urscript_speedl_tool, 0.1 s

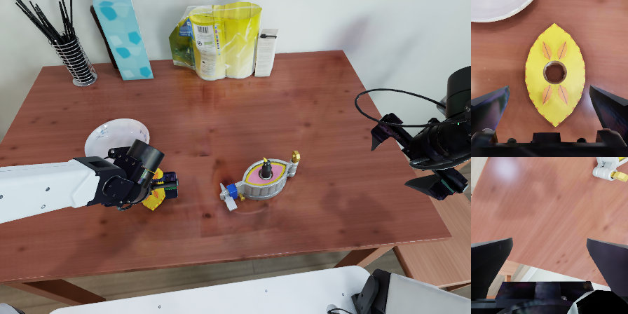R 306 431 299, -6 94 33, -64 -29 71, 87. L -219 579 328, -12 87 48, 98 4 18, 88. Camera 623, 0 80 60, 100 0 0

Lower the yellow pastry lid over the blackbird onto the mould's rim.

speedl(in_tool([0.000, 0.000, 0.000, 0.00, 0.00, 0.00]), a=5) # right
rq_move(0) # right
speedl(in_tool([-0.002, 0.003, 0.002, 0.00, 0.00, 0.00]), a=5) # left
rq_move(0) # left
